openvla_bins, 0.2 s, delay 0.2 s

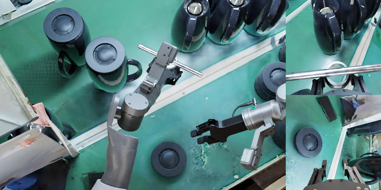R 155 119 929, -84 35 43, -55 -56 -62, 34. L 77 -88 964, 41 -51 76, 87 46 -16, 50. Camera 1087, 0 -29 -96

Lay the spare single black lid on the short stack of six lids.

124 139 131 138 127 130 102 111 119 113 129 124 115 29
